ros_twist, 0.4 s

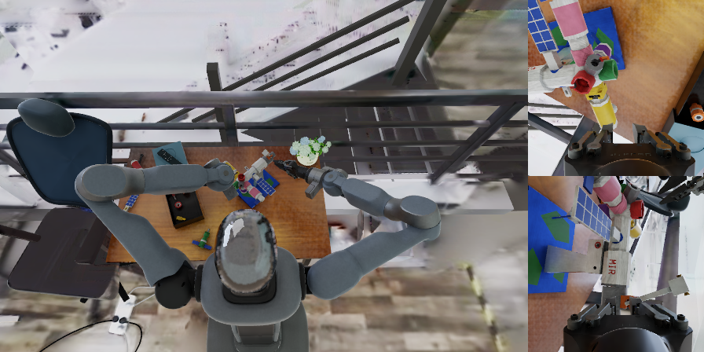R 549 -101 197, 56 76 -33, 16 30 94, 18. L 482 129 232, 53 10 -84, -47 86 -20, 27. Camera -157 -35 1370, 48 -1 -88, -2 -100 0

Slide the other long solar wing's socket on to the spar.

right_twist: {linear: {x: 0.000, y: 0.000, z: 0.000}, angular: {x: 0.00, y: 0.00, z: 0.00}}
right_gripper: {position: 0.019}
left_twist: {linear: {x: -0.011, y: 0.114, z: -0.022}, angular: {x: 0.12, y: -0.16, z: -0.19}}
left_gripper: {position: 0.028}
